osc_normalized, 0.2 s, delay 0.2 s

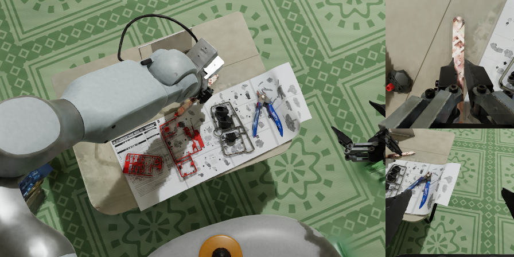R 302 -327 198, 78 23 -59, 28 -96 0, 92. L 497 -81 13, 14 -27 -95, -89 -46 0, 10. Camera 174 47 1138, 20 -6 -98, -29 -96 0

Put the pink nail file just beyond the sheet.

[0.000, 0.000, 0.000, 0.000, 0.000, 0.000, -1.00, 0.000, -0.008, 0.002, 0.000, 0.000, 0.000, 0.89]
